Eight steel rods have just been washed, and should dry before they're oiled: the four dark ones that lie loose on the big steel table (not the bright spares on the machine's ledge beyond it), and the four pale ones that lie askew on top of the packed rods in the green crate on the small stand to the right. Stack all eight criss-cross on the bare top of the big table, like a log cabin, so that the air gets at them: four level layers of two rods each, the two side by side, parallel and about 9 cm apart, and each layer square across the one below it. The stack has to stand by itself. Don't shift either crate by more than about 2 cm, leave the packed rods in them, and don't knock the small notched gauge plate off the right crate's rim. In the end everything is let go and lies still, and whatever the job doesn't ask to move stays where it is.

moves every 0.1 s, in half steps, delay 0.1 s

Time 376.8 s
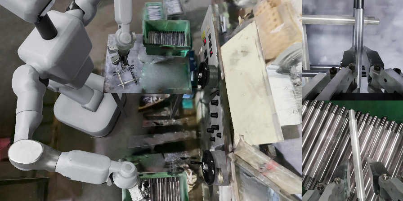C569 R496759216527590466414507450023e389667258 L452767405484599494460499592013e466631476

R500502500502500499482 L501500497498500501514
R497502499500500500489 L499500498500500500505
R497502499500500500489
R497502499500500500489
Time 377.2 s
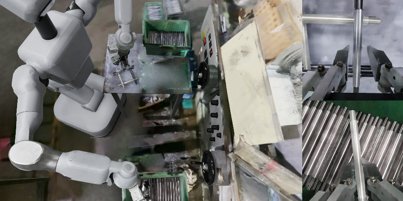C569 R496759216527590467414507450012e389669257 L452767405484599494460499592027e466631476

hold
hold
R500490500 L501490497
R500480500 L502482499
